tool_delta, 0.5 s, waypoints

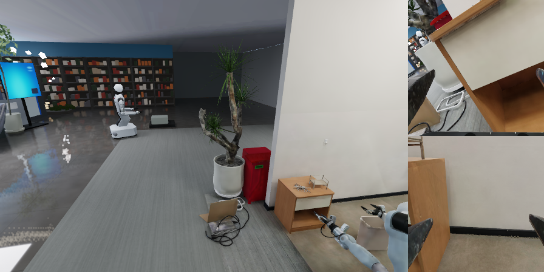R 1461 1148 1468, -20 4 98, 98 -7 21, 101. L 999 1184 1410, -28 -8 96, 83 48 28, 101. Camera 1481, 0 32 95, 100 0 0

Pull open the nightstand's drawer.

L461531541514518563500
